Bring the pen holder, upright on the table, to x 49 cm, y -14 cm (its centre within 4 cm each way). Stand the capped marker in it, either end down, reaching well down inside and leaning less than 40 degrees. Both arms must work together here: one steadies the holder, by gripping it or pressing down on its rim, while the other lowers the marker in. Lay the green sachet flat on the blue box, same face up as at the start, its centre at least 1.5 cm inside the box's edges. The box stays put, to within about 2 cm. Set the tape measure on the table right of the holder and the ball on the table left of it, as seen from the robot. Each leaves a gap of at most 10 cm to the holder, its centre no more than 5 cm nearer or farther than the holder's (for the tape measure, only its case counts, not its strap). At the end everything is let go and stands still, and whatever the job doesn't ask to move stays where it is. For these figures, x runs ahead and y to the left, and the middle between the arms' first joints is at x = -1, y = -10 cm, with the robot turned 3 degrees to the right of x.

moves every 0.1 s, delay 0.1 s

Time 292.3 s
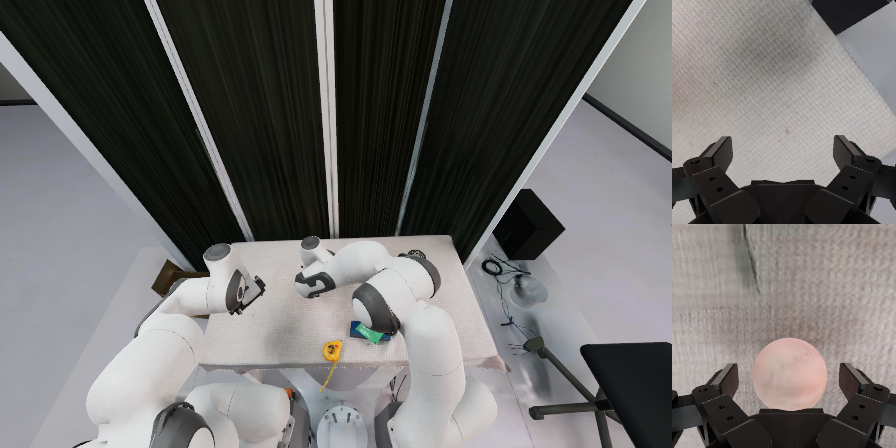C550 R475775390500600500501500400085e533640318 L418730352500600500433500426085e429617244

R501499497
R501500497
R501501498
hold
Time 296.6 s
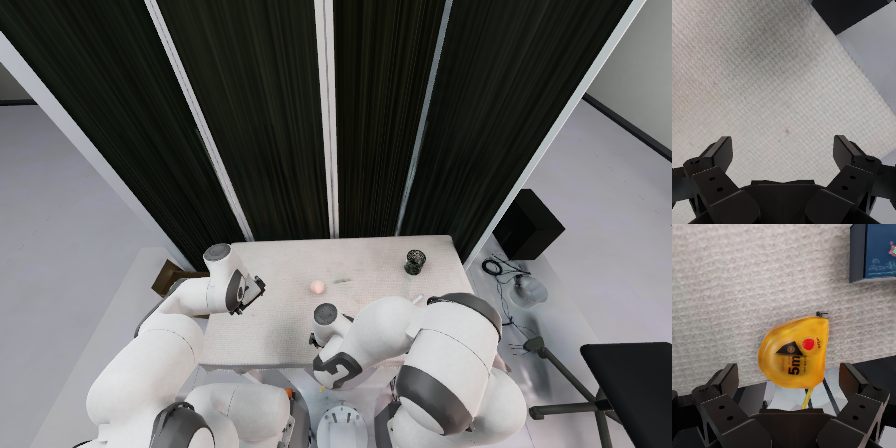C550 R489768322499600499598500478085e544616279 L418730352500600500433500426085e429617244

R502497500
R502497500
R502497500
R502497500
R502497500
R502497500
R502497500
R502503500501501499500
R502508499
R503518498501504500500
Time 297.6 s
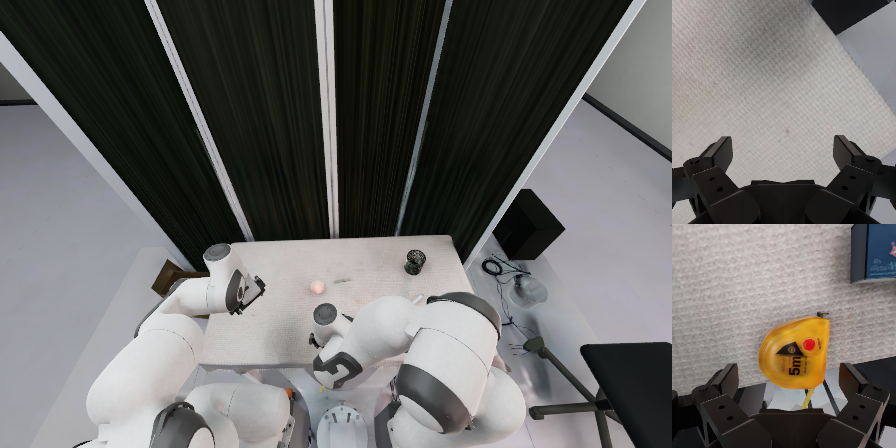C550 R489768322500600499598500479085e544616280 L418730352500600500433500426085e429617244

R503527497500505500500
R503532495498506501500
R500534492496506501500
R497528491495504501500
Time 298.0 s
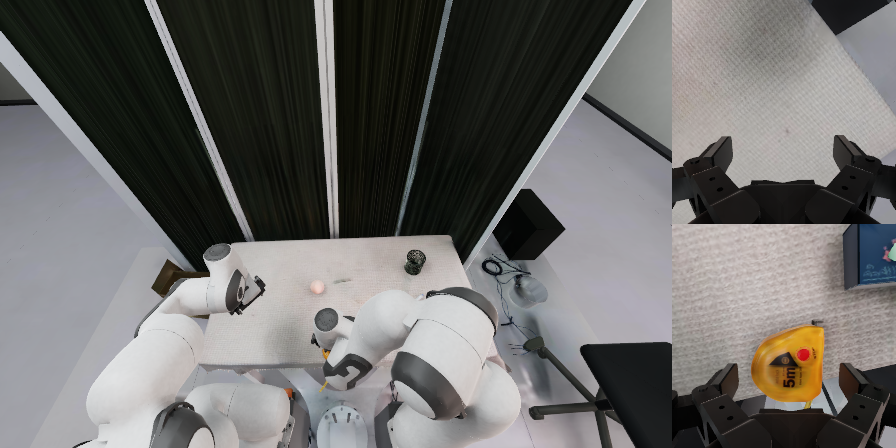C550 R491772323500600504597500475085e543617283 L418730352500600500433500426085e429617244

R495520493496502500500
R493513496497501500500
R493509499
R493508499498501500460
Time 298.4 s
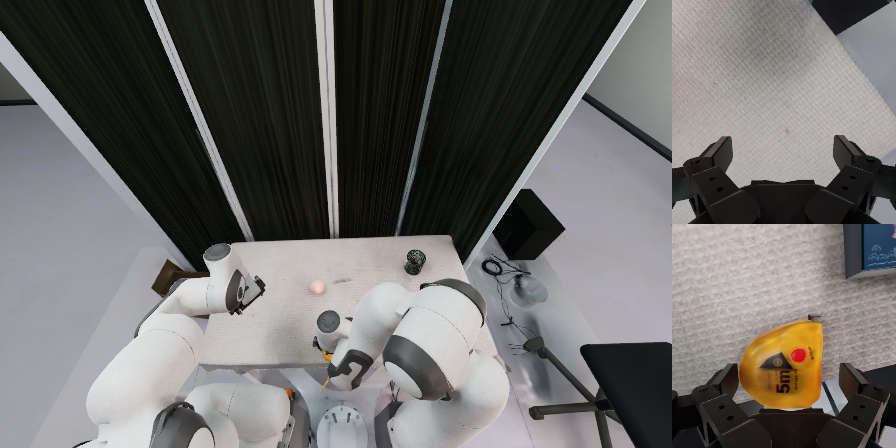C550 R491776322500600501597500474085e541619288 L418730352500600500433500426085e429617244

R494508499498501500460
R495508498498501500460
R497507498498501500460
R499506498498501500460e496504509
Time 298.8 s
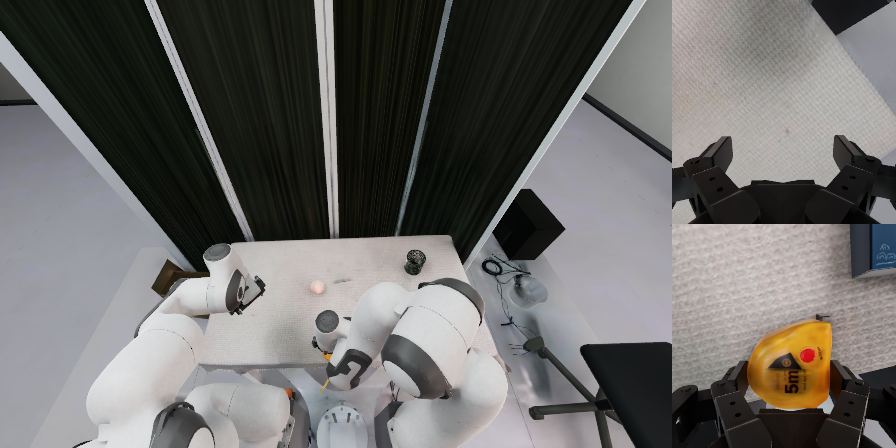C550 R490776322500600501596500474066e541619289 L418730352500600500433500426085e429617244

R499505498498501500460
R499506498498501500460
R499506498
R499505498
R499506498
R499505498
R499505498
R499505498
R499505498
R499505498
R499501498
R499497498
R499485498
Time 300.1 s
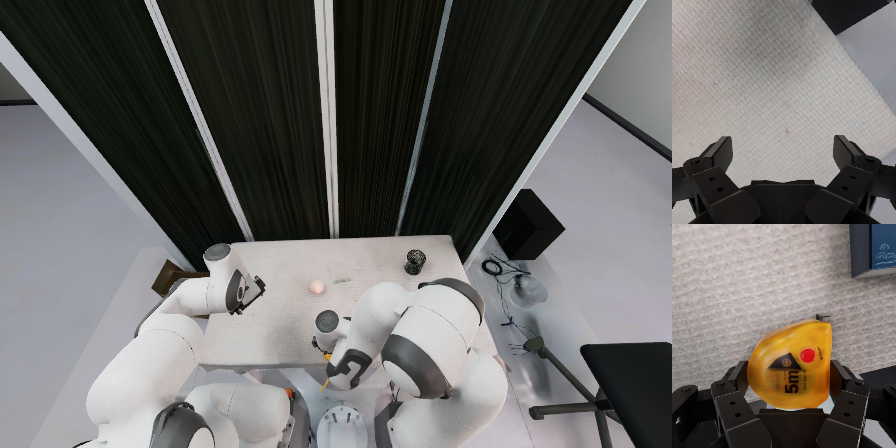C550 R490776322500600501596500473066e541619289 L418730352500600500433500426085e429617244

R500474498
R505459504500501499490
R511446511502502498490
R522441523504502498490
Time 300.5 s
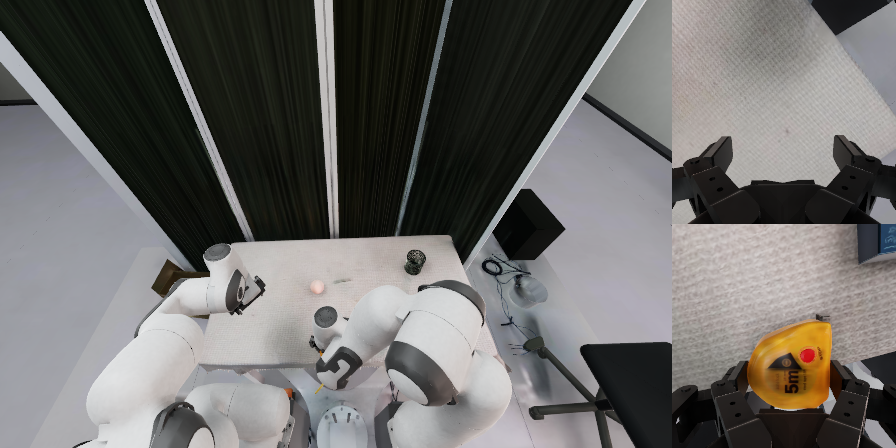C550 R488773321498600496595501470066e542618285 L418730352500600500433500426085e429617244

R530440531505503498490
R539451542504504498490
R546463550503505498490
R551478559501506499490
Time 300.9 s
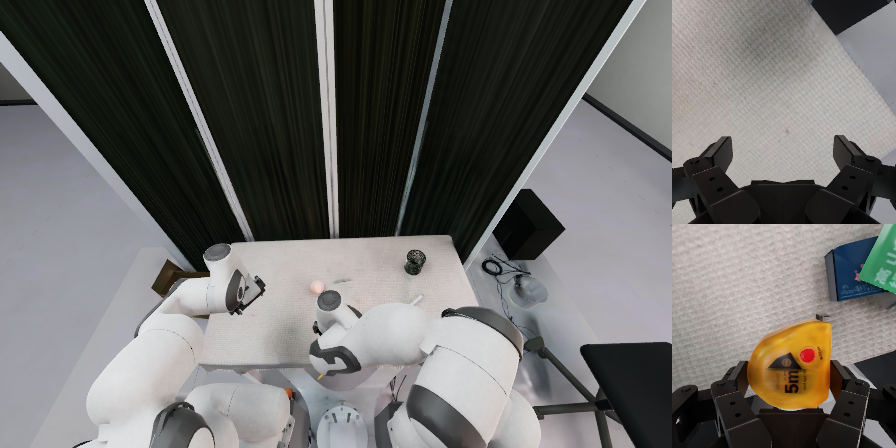C550 R493759330499600499594500466066e547614272 L418730352500600500433500426085e429617244

R554489565500505500490
R555495569500505499490
R552500570499504499490
R548503569498504499490
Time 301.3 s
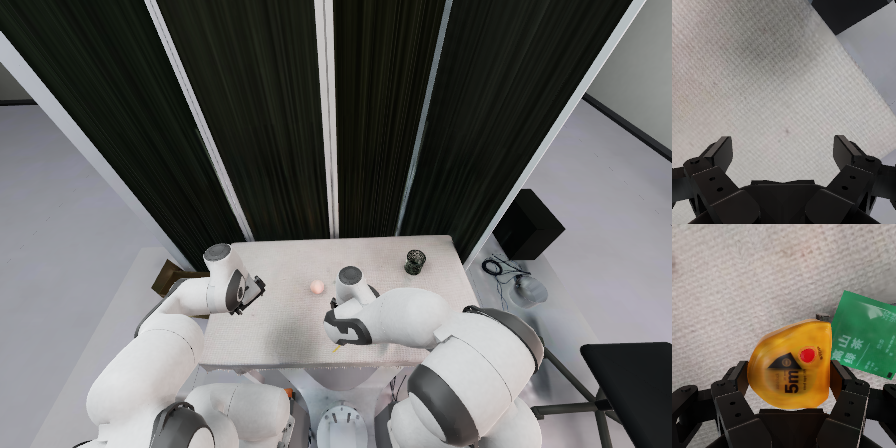C550 R510755350500600502591501459066e551614275 L418730352500600500433500426085e429617244

R545504570497504500490
R542505569497504500490
R541506569497504500490
R536511561498503500490
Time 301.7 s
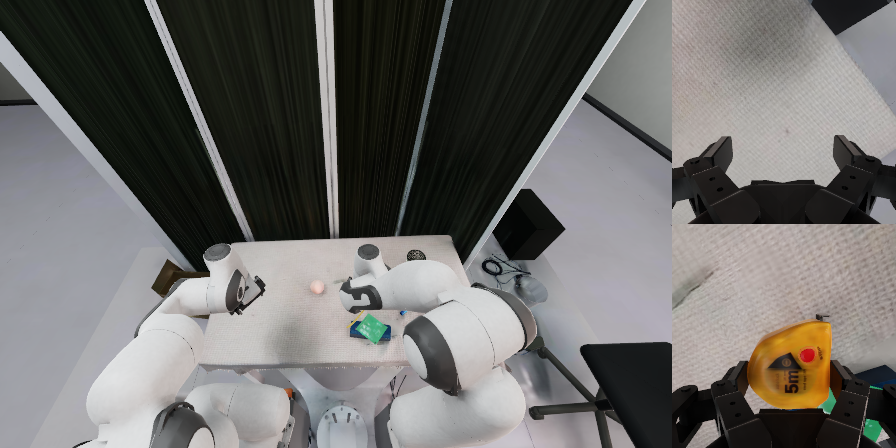C550 R525757371500600501588501453066e554617289 L418730352500600500433500426085e429617244

R531515554498502500490
R522520541498501500490
R515522531
R507522520499499501490
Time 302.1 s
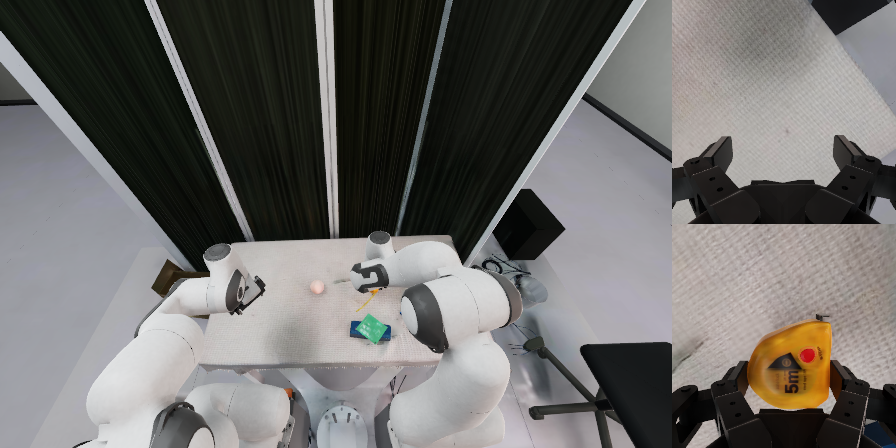C550 R536764387501600500585499448066e557623303 L418730352500600500433500426085e429617244

R501521513
R498516508
R498511506
R498504505
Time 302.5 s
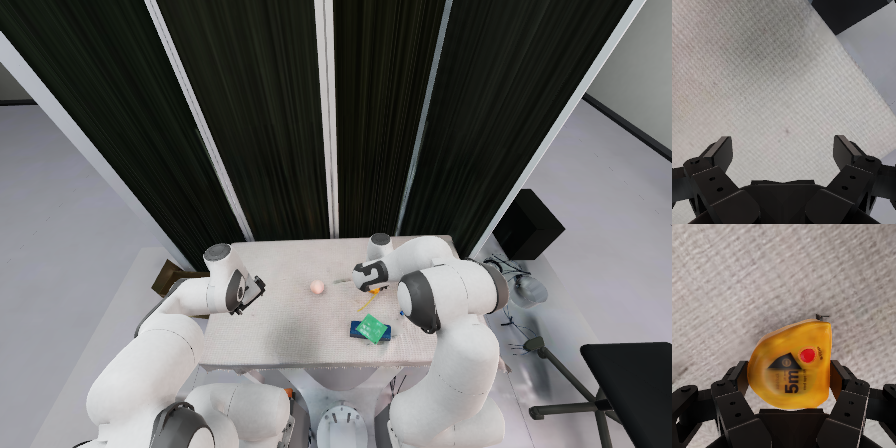C550 R537773389500600498585499448066e557628311 L418730352500600500433500426085e429617244

R498499506
R498495506
R498495505
R498495505
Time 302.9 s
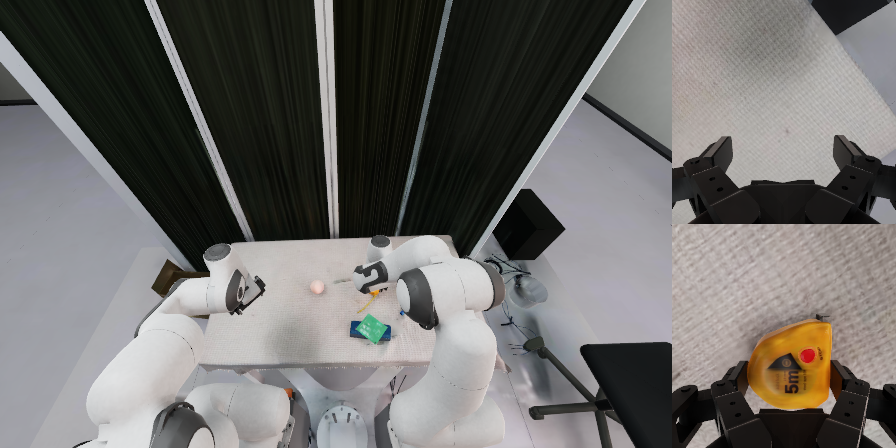C550 R537776389500600498586499448066e557630314 L418730352500600500433500426085e429617244

R498496505
R498496505502500500519
R498496505502500500519
R498496504502500500519
R498496504502499500514
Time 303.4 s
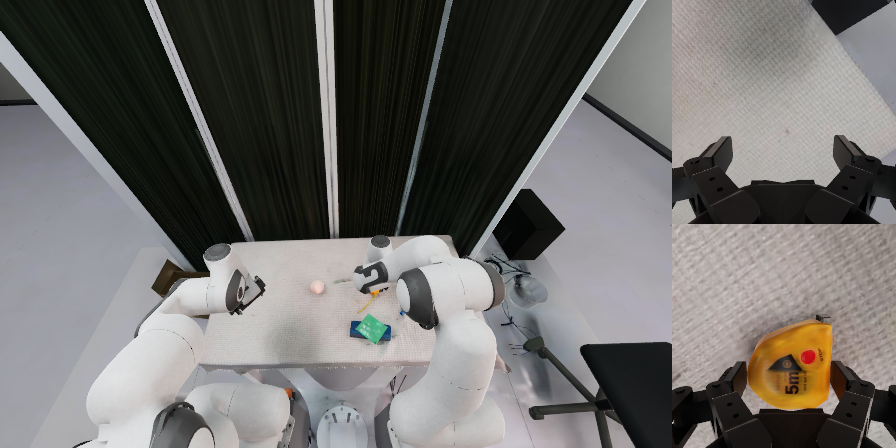C550 R537776390500600498586499448077e557630314 L418730352500600500433500426085e429617244

R497495503
R497495502
R498496500
R499496499
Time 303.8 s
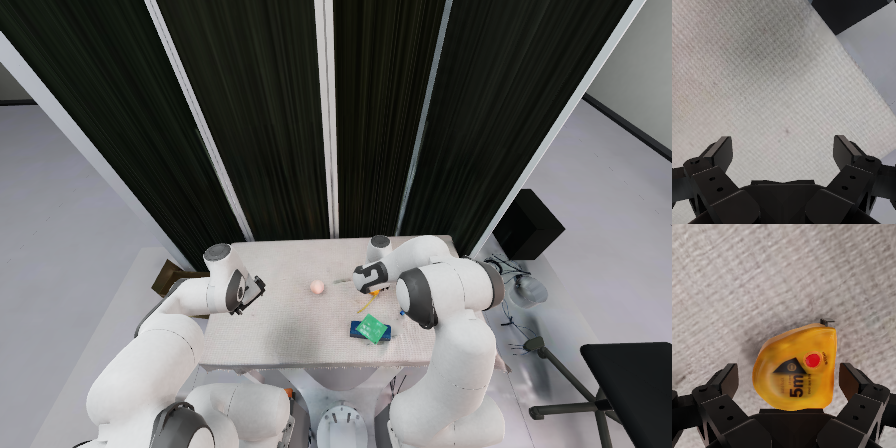C550 R537776391500600499586500449085e557630314 L418730352500600500433500426085e429617244

R500497498
R501497498
R501497498
R501497498
R501497498
R501497498
R501497498
R501498498
R501498498
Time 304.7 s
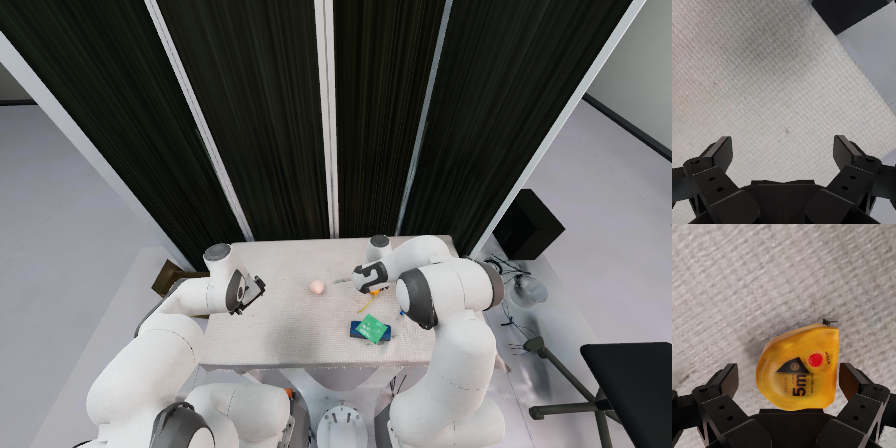C550 R537775391500600500586500449085e557630314 L418730352500600500433500426085e429617244

R501499497
R501500497
R501500497
R501500498
